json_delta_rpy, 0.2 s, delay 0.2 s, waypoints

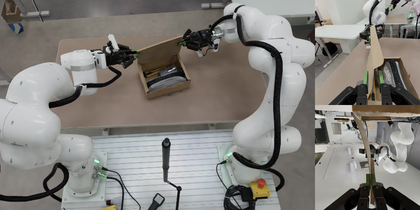R 520 -113 205, -31 95 8, -95 -30 -6, 2. L 446 102 228, 30 -92 -26, -95 -31 -1, 24. Camera -272 22 1138, 43 -1 -90, -5 -100 -2

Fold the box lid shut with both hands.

{"right": {"position": {"x": -46.2, "y": -11.5, "z": -17.8}, "rotation": {"roll": 5.6, "pitch": -21.7, "yaw": -1.2}, "grip": 0.00}, "left": {"position": {"x": -44.7, "y": 34.2, "z": 9.9}, "rotation": {"roll": -1.2, "pitch": 2.9, "yaw": 0.2}, "grip": 0.60}}
